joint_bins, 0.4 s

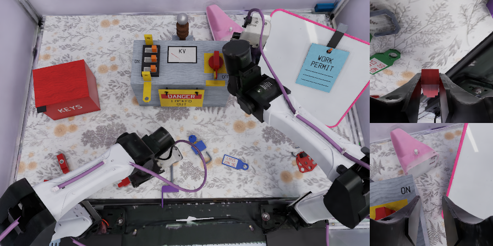R joints 32 95 74 -7 43 20, 447 -150 237, 91 -24 -34, -25 -97 1, 29. L joints -50 85 50 -58 1 13, 128 170 59, -4 3 -100, -89 -45 2, 20. Camera 22 27 893, 31 -1 -95, -3 -100 0

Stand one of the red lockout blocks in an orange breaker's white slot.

128 128 128 128 128 128 86 139 114 118 175 149 125 22
